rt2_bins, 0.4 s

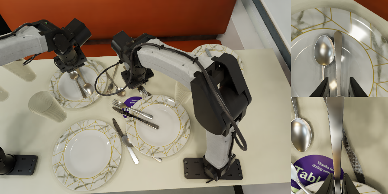R 304 -93 88, 15 9 -98, 53 -85 0, 12. L 379 165 92, 28 20 -94, 58 -82 0, 23. Camera -47 -145 688, 44 2 -90, 2 -100 -2

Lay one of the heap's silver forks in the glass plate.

0 88 150 127 128 125 182 255 135 98 124 129 130 87 194
